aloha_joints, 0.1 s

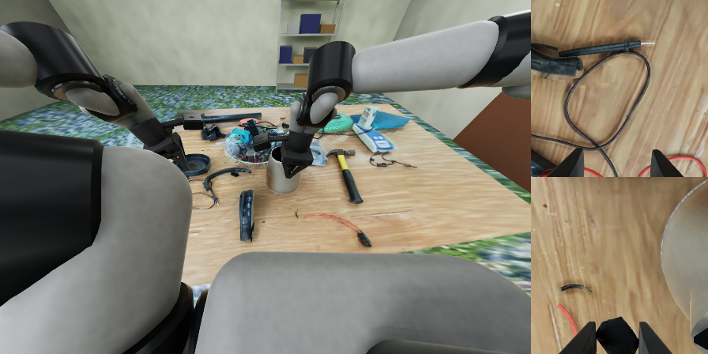R joints -95 38 -76 -120 51 65 -43, 375 0 151, -1 13 -99, 100 -1 -1, 19. L joints -37 126 -19 -144 56 31 -57, 369 292 184, 11 -23 -97, -91 -42 0, 30. Torso joints 334. Base. Camera 64 59 449, 70 2 -71, 2 -100 -1
[-0.653, 2.206, -0.326, -2.515, 0.970, 0.537, -0.989, 0.33, -1.666, 0.670, -1.333, -2.102, 0.891, 1.136, -0.745, 0.21, 0.334, 0.000, 0.000, 0.000]

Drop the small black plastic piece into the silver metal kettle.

[-0.653, 2.206, -0.326, -2.515, 0.970, 0.537, -0.989, 0.33, -1.665, 0.645, -1.305, -1.960, 0.713, 0.923, -0.961, 0.00, 0.334, 0.000, 0.000, 0.000]
